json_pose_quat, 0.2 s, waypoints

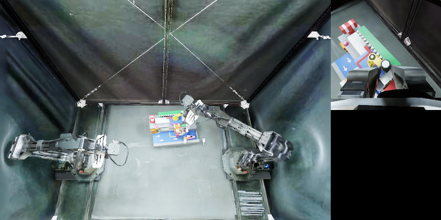R 254 -110 228, 35 52 -78, 82 -57 -1, 16. L 3 283 253, 0 -30 -95, 100 -1 0, 0. Camera -204 28 1219, 43 -3 -90, -1 -100 3
{"right": {"position": [0.254, -0.110, 0.228], "rotation": [0.161, -0.836, -0.436, -0.293], "gripper": 0.016}, "left": {"position": [0.003, 0.283, 0.253], "rotation": [0.106, 0.702, 0.696, -0.107], "gripper": 0.000}}

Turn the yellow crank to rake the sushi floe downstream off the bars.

{"right": {"position": [0.259, -0.109, 0.229], "rotation": [0.165, -0.836, -0.434, -0.293], "gripper": 0.009}}
